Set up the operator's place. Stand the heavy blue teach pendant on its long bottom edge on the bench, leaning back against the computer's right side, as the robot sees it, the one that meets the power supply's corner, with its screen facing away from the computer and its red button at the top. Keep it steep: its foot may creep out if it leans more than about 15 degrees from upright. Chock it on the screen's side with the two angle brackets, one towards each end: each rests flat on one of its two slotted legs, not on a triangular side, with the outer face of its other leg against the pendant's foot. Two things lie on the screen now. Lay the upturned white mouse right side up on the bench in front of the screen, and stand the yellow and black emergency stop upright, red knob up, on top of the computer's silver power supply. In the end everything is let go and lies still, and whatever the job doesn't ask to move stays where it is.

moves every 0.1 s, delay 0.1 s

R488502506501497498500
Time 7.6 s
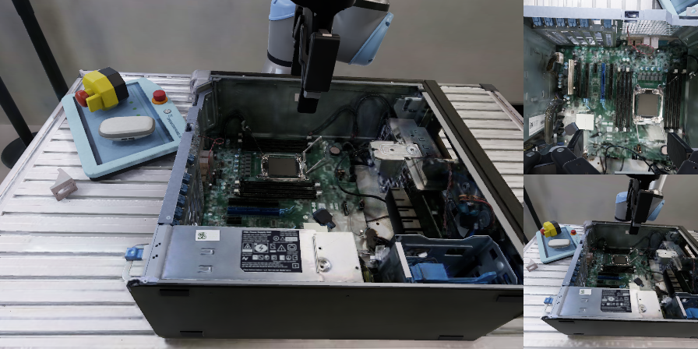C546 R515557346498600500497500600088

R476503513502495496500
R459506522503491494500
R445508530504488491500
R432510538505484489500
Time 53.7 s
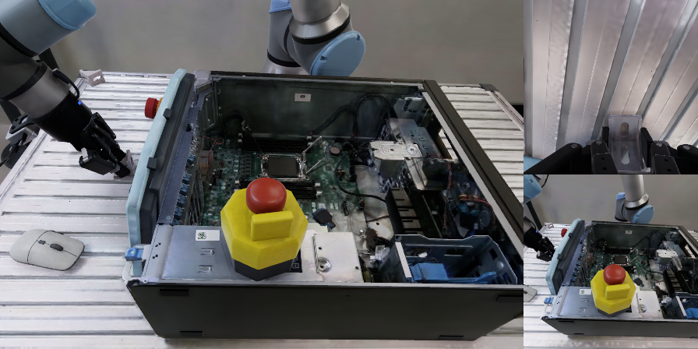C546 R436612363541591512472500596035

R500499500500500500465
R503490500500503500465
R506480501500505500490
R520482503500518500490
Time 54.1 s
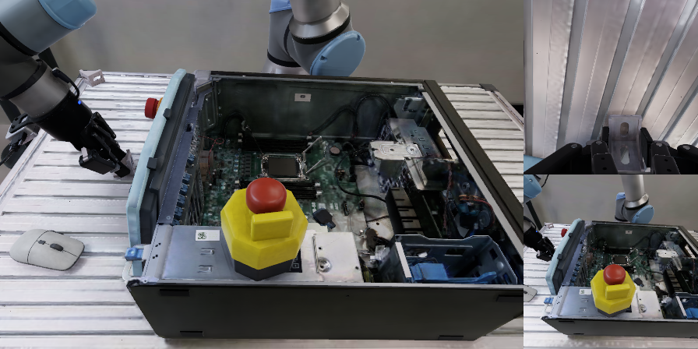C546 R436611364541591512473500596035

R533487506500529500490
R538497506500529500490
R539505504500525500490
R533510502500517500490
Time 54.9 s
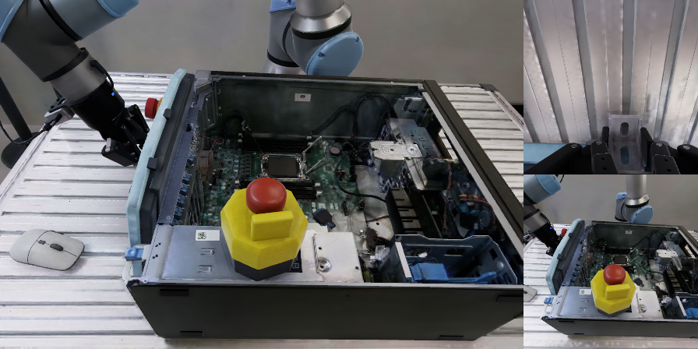C546 R450611366542591500502500600035

R503502499
hold
hold
hold
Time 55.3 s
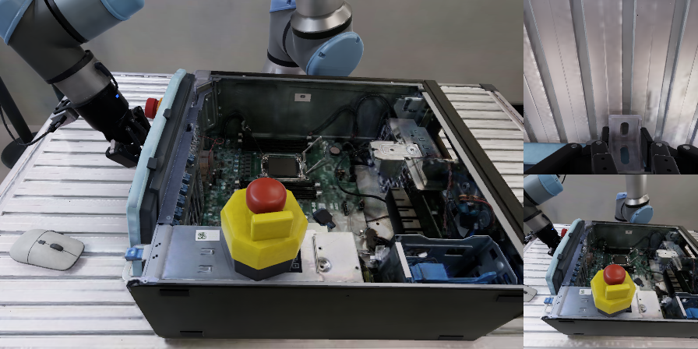C546 R451611365542591500502500600035

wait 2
R502501500
R504502500
R506502500
R508503500
R507502500
R506501500
R504501500
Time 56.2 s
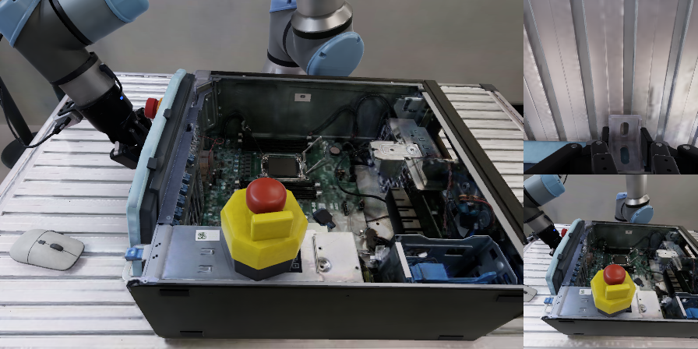C546 R452612365542591500502500600035

R503500500
R503500500
R502500500
R501500500500500499523
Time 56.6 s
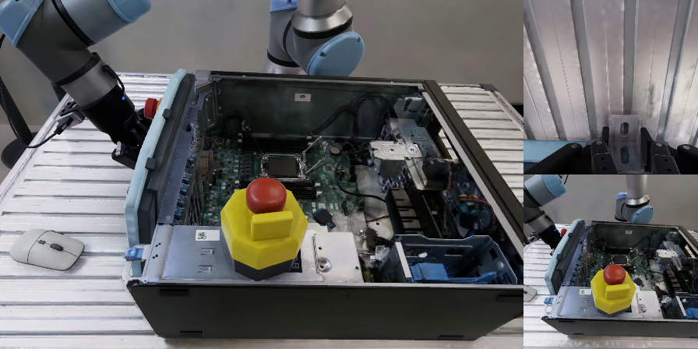C546 R453612365542591500502500600035

R501500500500500500523
R501500500500500500523
R500500500500500500523
R500500501500500500520
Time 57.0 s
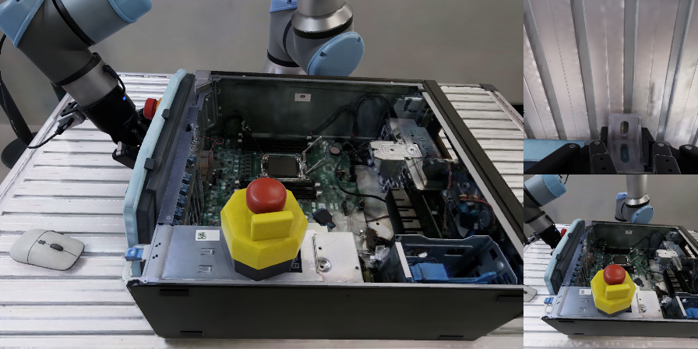C546 R453612365542591500502500600055

hold
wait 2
R494489501
R490478501
R481466507499498502500
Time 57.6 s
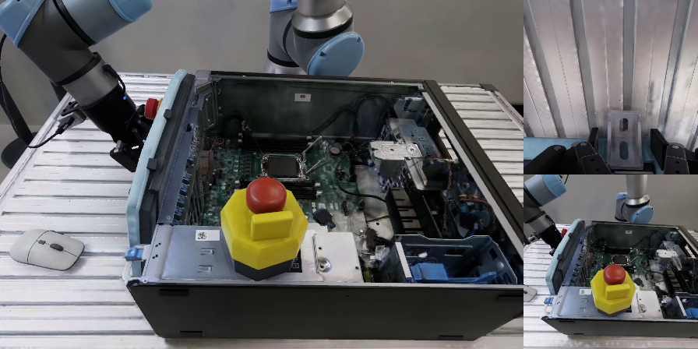C546 R453610366543590500502500600058

R473457513498497505500
R464462533494491513500
R457469551491487520500
R451478569488482526512
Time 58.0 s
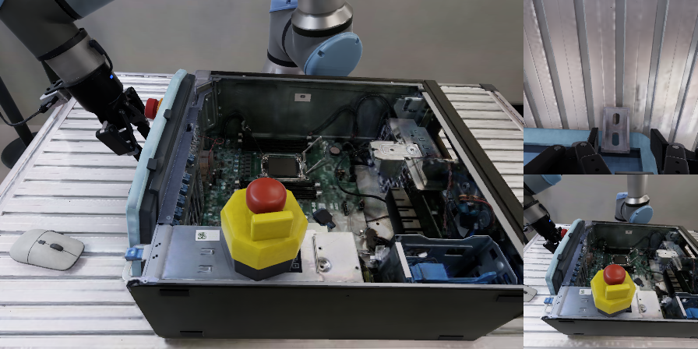C546 R446602370537593498497503600058

R449486581487479530512
R447490588486477533512
R446492592486476535512
R446493593486475536500
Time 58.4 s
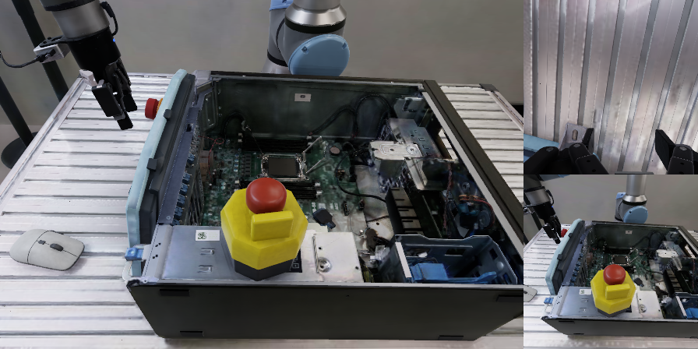C546 R431598392510599489475514596070

R446493593485475536500
R446493594485475536500
R446493594485475536500
R446496594485476536500
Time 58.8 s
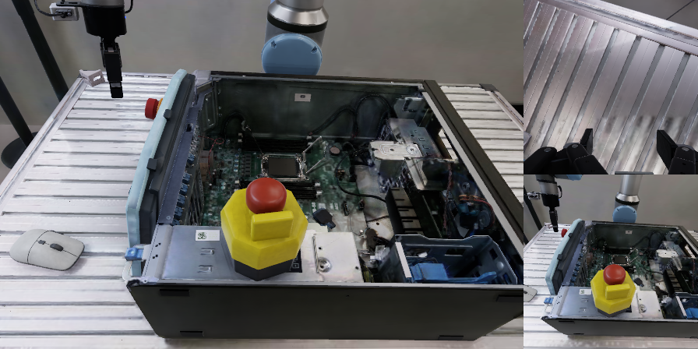C546 R419597411489596476454516587070

R446499594486476537500
R447504592486476536500
R448509591486476536500
R454511582487479532500
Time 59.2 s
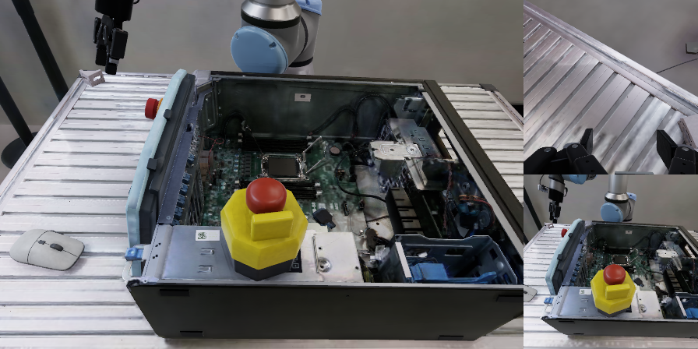C546 R404598435467584457431510572070

R458511573488482529500
R471509553492488521500
R481506534495492514500
R490503519497496508500
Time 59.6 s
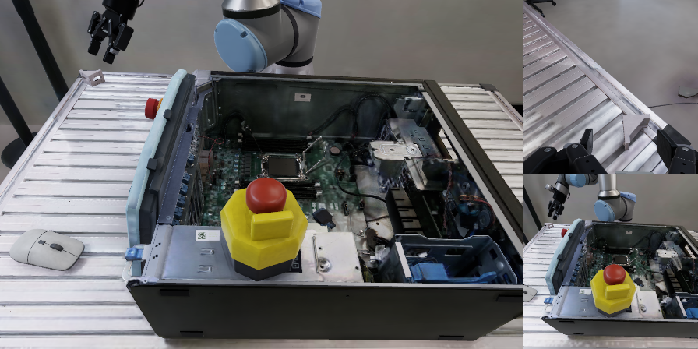C546 R396600448458573446422502563070

R495502510499498504500
R497501505
R498501502
hold
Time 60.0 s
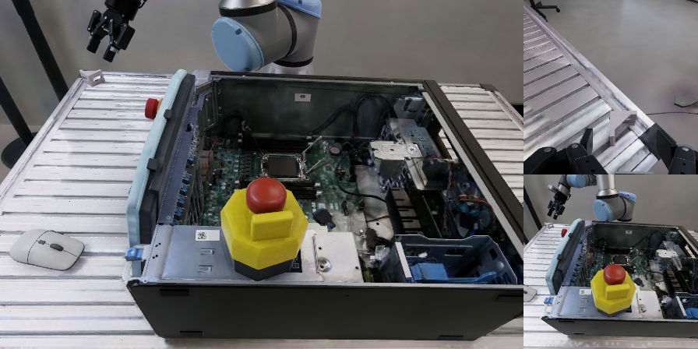C546 R394600451457571444421500561070

hold
hold
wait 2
R493510491500499499500
R486521483500498499500
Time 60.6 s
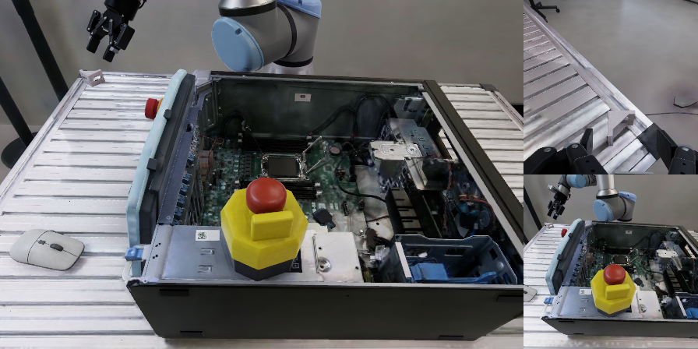C546 R394600451456571444421500561070

R481529477
R478534474
R480531476
R483527478
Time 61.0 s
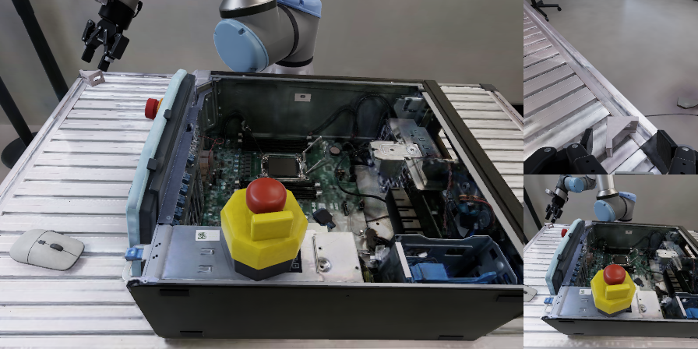C546 R390607445458571444420500560070

R489519485
R493511490
R497506495
R498503497
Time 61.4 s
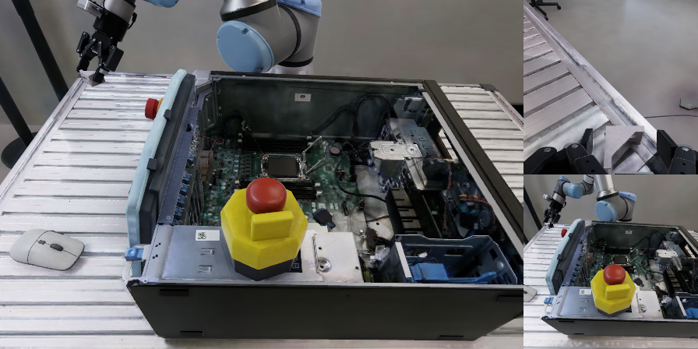C546 R387612442458571444420500560070

R499501499499499500460
R500500499499499500460
R500500500500499500460
hold
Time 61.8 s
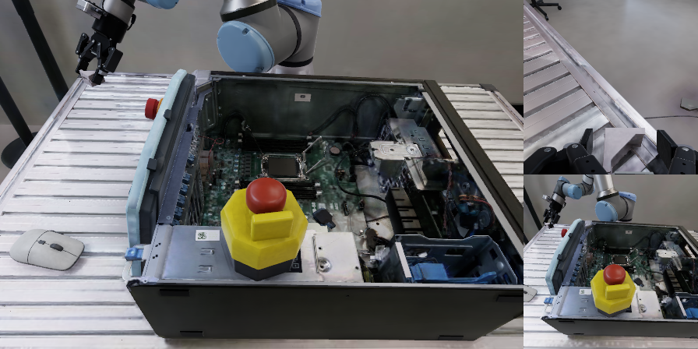C546 R387612441458571443420500560057

R501500500500500500460
R500500500500500500460
R500500500500500500460
R502488496503500499460
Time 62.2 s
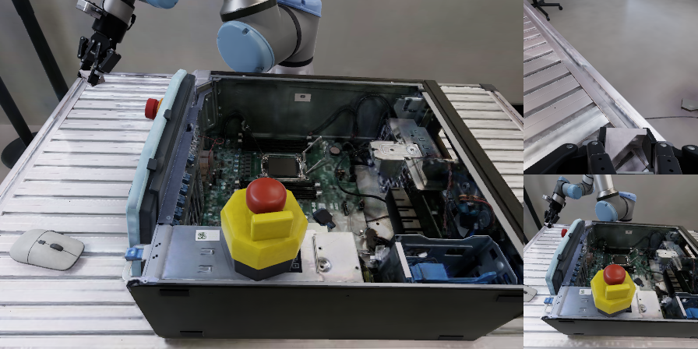C546 R387612441458571443420500559042

R504476492505499498490
R512477471519496491490
R520482451531493485490
R527490434543491479490
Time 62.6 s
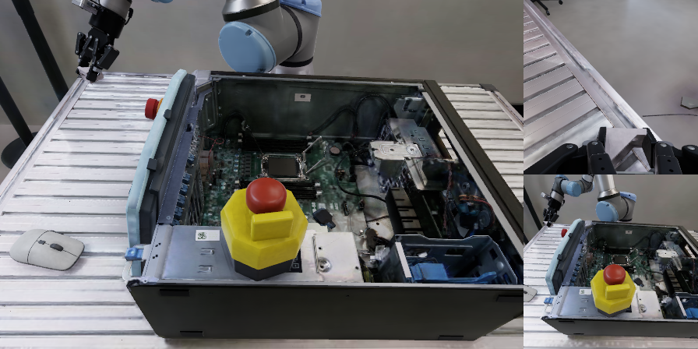C546 R389608437463578449418499558042

R531495424551489476490
R532496419555488474490
R533496417557488474490
R533494415558487474490
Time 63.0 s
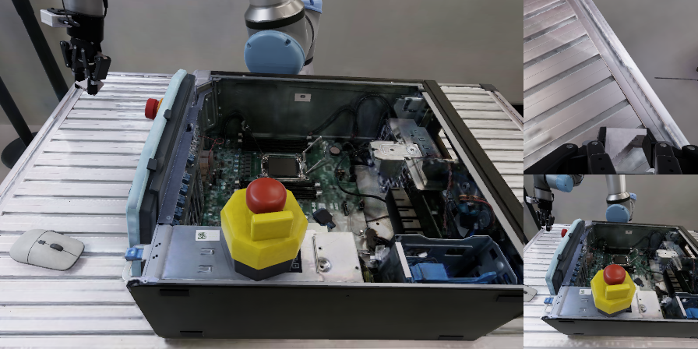C546 R397608419486598484412495547042

R533494414559487474490
R533494413559486475490
R533494413558486475490
R529497422552487478490
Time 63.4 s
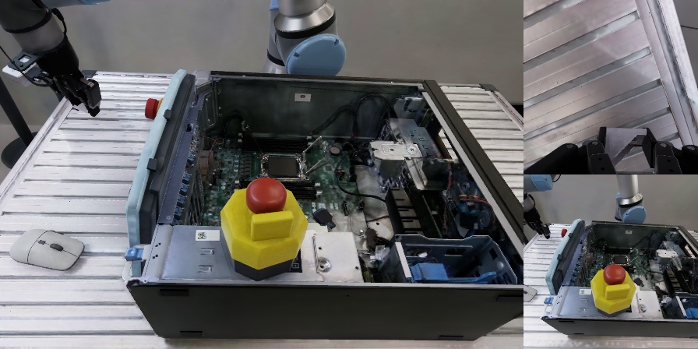C546 R406607399508594532407496535042

R526501430546488480490
R518507449533491486490
R513513464523493490490
R507516479514496495490
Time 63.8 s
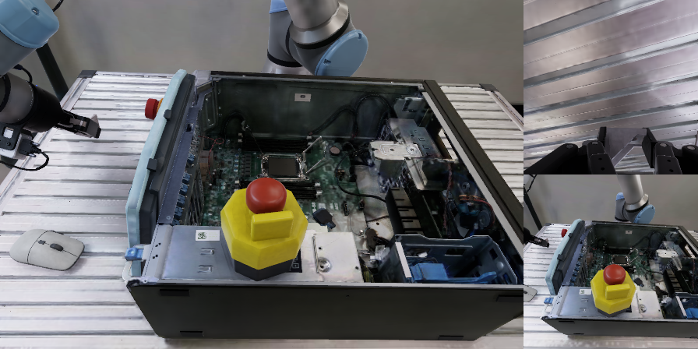C546 R412609383516574565403500525042

R504517488507498497490
R502513494504499499490
R501509497
R500505498
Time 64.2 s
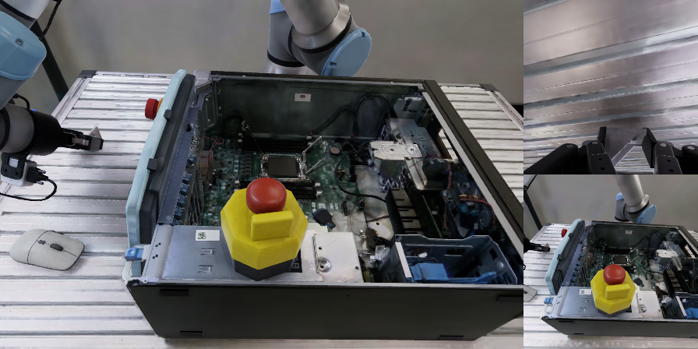C546 R413612381517571569403500524042

R500503499
R500502499500500500521
R500501499500500500521
R500500499500500500521
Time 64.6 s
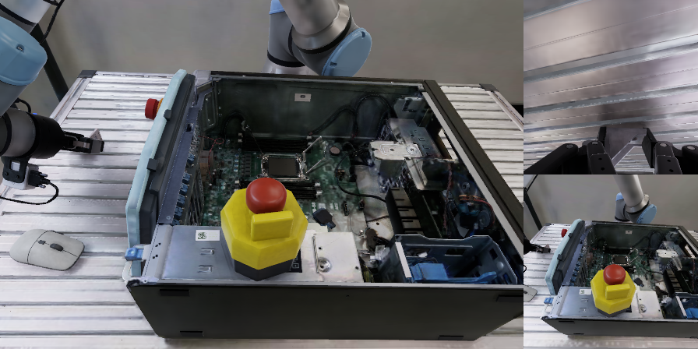C546 R413612381517570569403500524043

R499500499500500500521
R500500500500500500518
hold
hold
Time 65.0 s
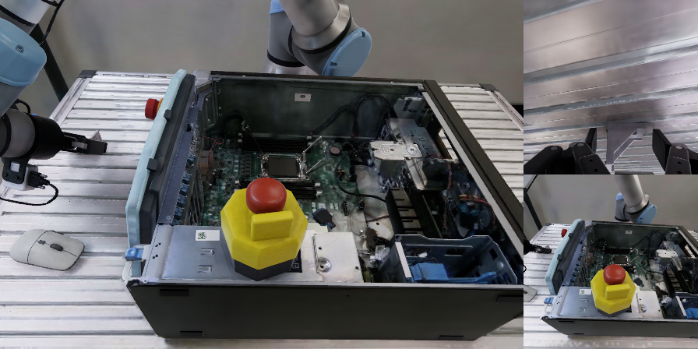C546 R413612380517570569403500524062

hold
R499488498
R499476495
R497463492499505501500
R496453489498509503500
R496460492497523506500
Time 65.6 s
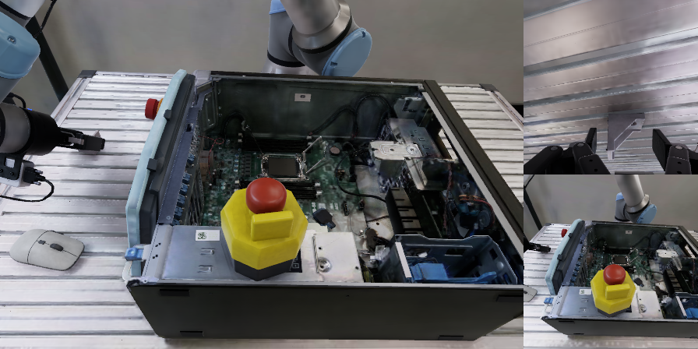C546 R413605379519571568404500527062

R495468495495536509500
R495480499494549511500
R494488502493557513500
R494493503492562513500
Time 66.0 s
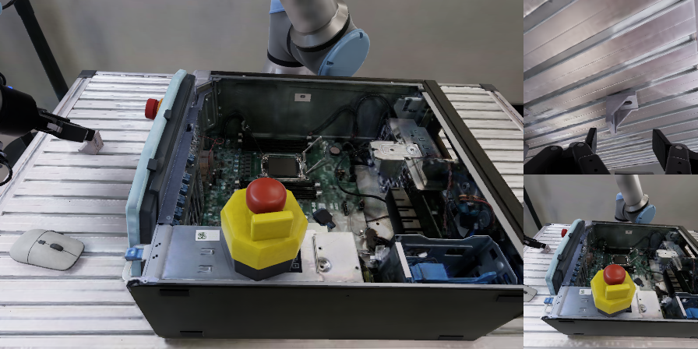C546 R412600378532575558416495554062

R493496504492565514500
R493497504492566514500
R493499504492567514500
R492499504492564513500
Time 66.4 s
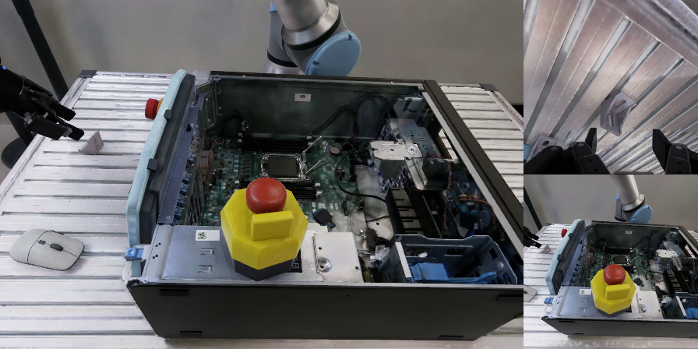C546 R411600379548584526463493593062

R492499504492561513500
R493499504493553511500
R493499504494547510500
R495499503496533507500
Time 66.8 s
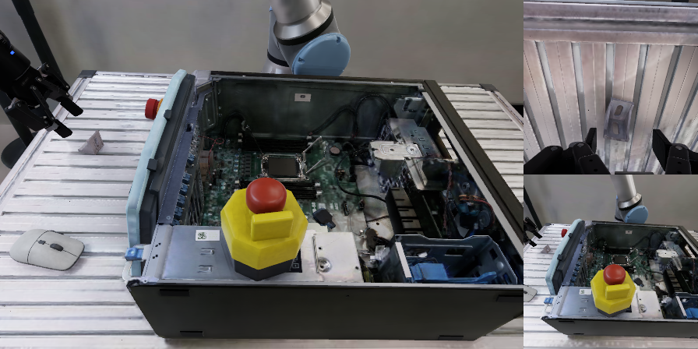C546 R409600380546589501505497600062

R497499502497522505500
R498499501498512503500
R499499501499506502500
hold
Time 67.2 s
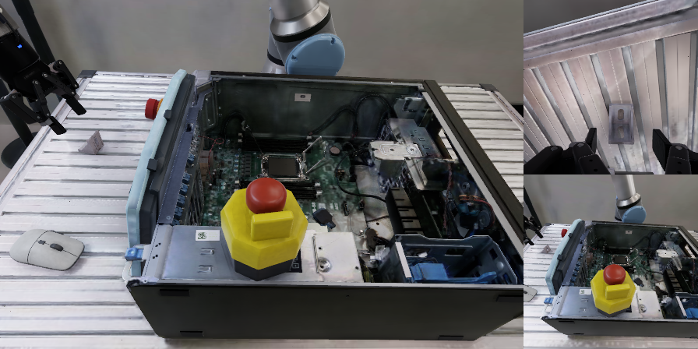C546 R408600380542590491523500597062

hold
hold
hold
hold
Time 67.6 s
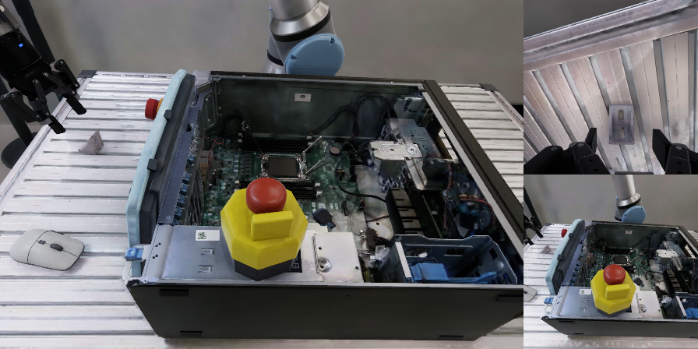C546 R408599380541591490524500597062

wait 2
R505512498
R510524496500498499500
R513533495
R516538494
R515535495
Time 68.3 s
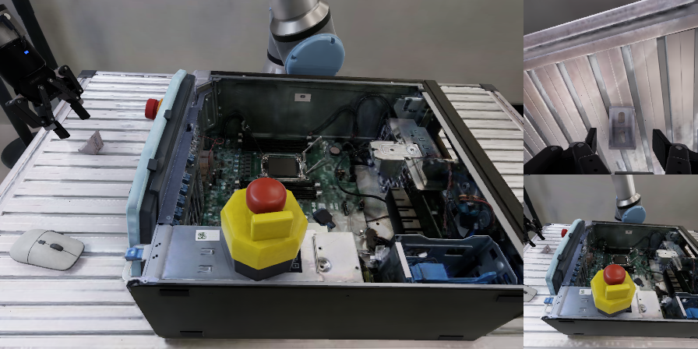C546 R410604380541591490523500597062

R514530496
R510521497
R507514498
R504508498
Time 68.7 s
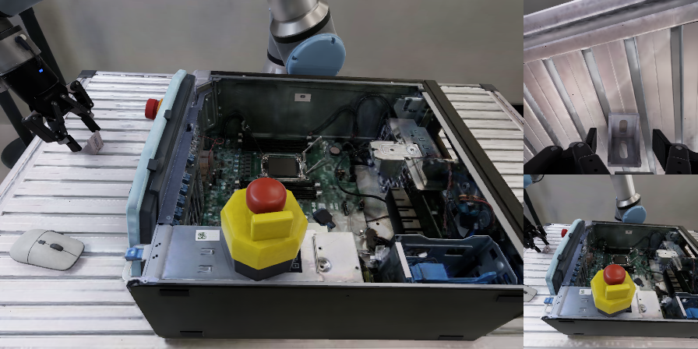C546 R413611379541591491522500597062

R502505499
R502503499500500500460
R501502499500500500460
R501501499500500500460
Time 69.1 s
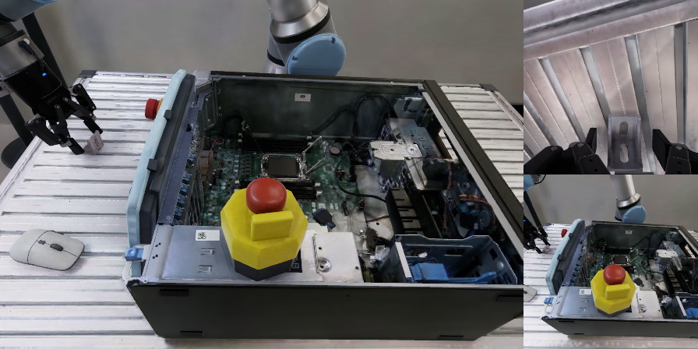C546 R413612379541591491522500597062

hold
R500500500500500500460
R500500500500500500465
R500500500500500500465
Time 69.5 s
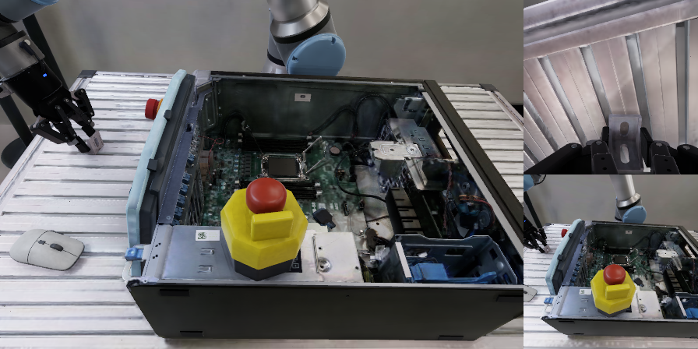C546 R414612379541591491522500597035

R502489496500500500465
R503478493
R513470471500497500490
R520463450500496501490
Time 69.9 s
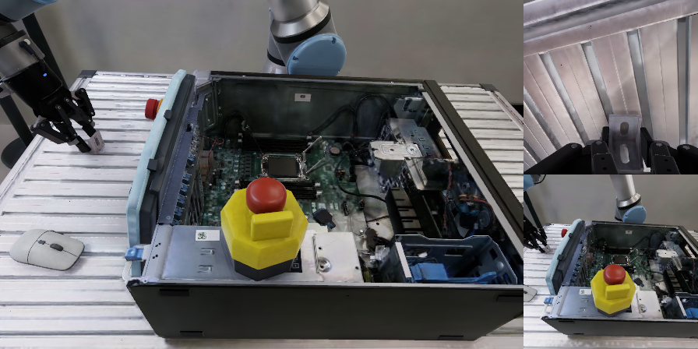C546 R415609376542590491522500598035

R529462431500494501490
R534462418500493500490
R538462412500492500490
R539463408500492500490
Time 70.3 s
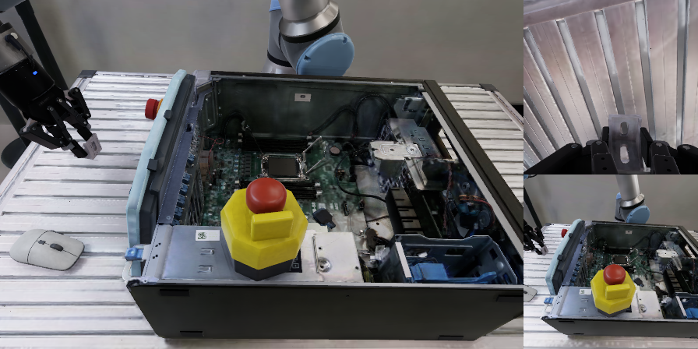C546 R422601361542590493517500599035

R540468408500492500490
R540474408500492501490
R539495412500492500490
R537513416500492500490
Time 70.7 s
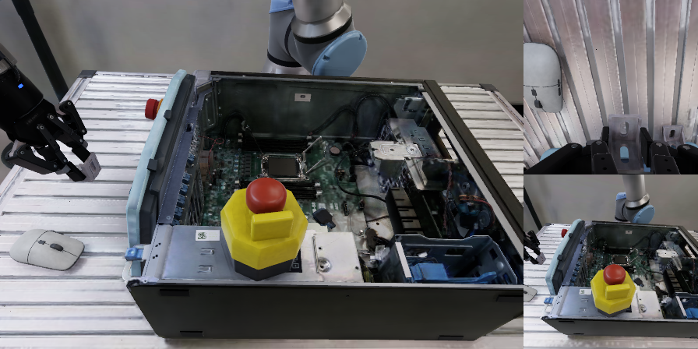C546 R432594339542591496510500599035

R535532425500493500490
R532545432500493500490
R530545448500495500490
R528541462500496500490
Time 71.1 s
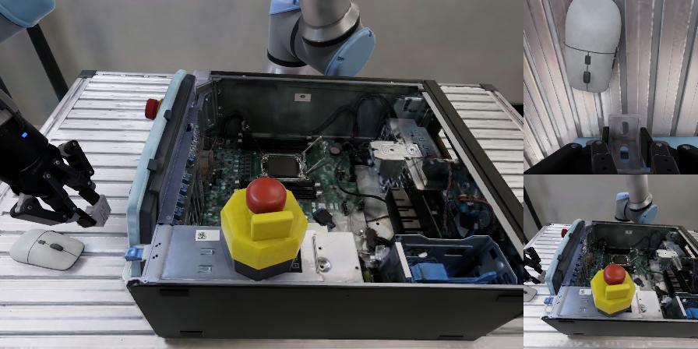C546 R442604320543590499504499600035

R524531476
R520523486
R515515493
R509509497
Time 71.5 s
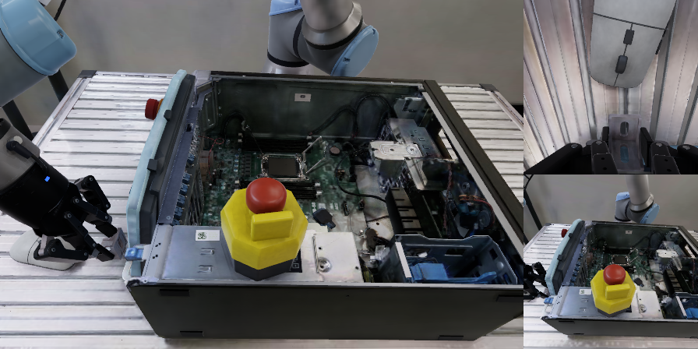C546 R447610316543590500502499600035

R505505499
R502502500
hold
hold
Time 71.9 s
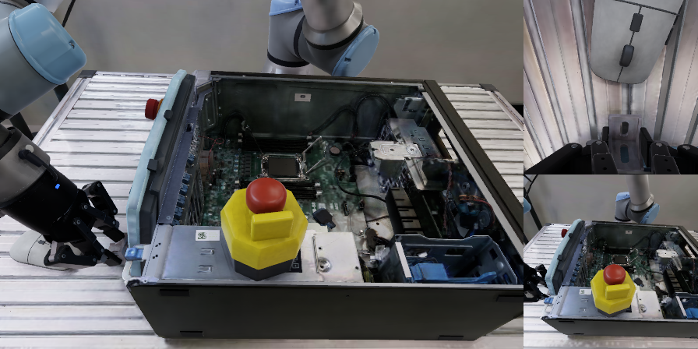C546 R448611316543590500502499600035

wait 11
R503501499
R506502499
R509503499500499501490
R512504499
R511503499
R510502500
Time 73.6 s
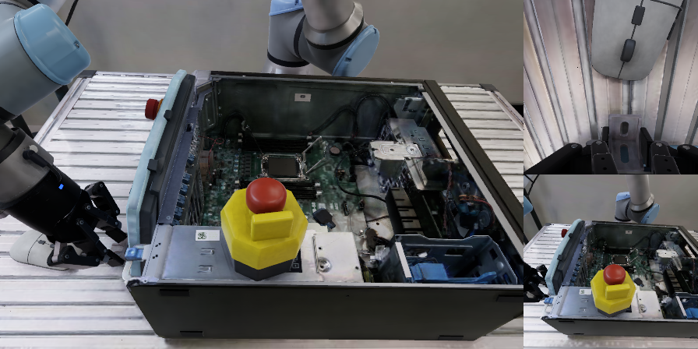C546 R450611315542591500502500600035

R507502500
R505501500
R504501500
R503501500
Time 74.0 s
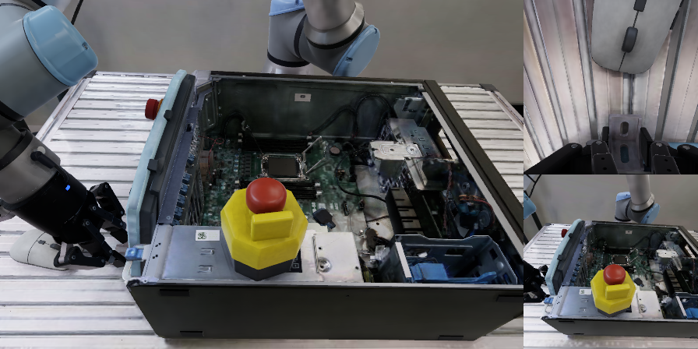C546 R451611315542591500501500600035

R502501500500500499523
R502501500500500499523
R502501500500500499523
R502501500500500499523
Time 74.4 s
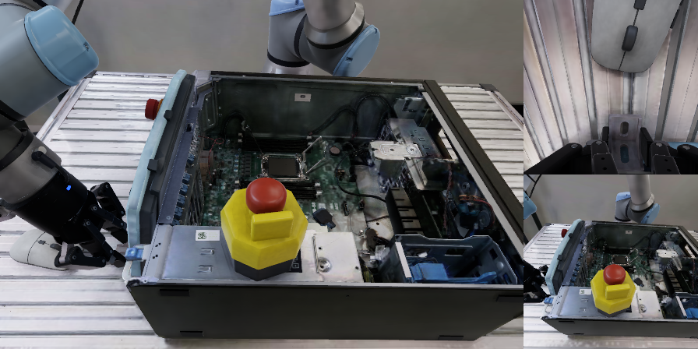C546 R451611315542591500502500600038

R501501500500500500520
hold
hold
hold
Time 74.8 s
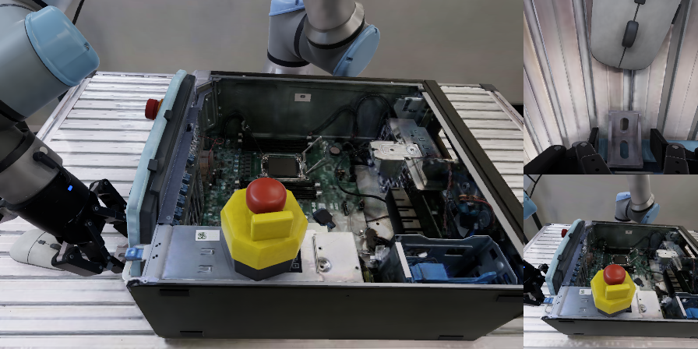C546 R452612315542591500501500600058

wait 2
R494489500
R490478501
R481460503500500499500
R473444506499500498500
R463432514499500494530
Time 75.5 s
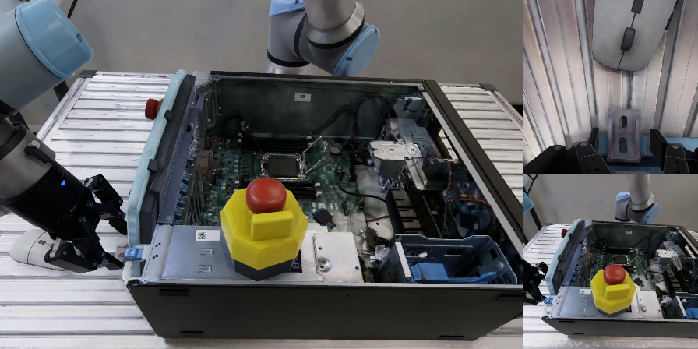C546 R449606316543590500501499600058

R455425522499500491530
R451423528499500489530
R450424532499500488530
R454431530499500488516
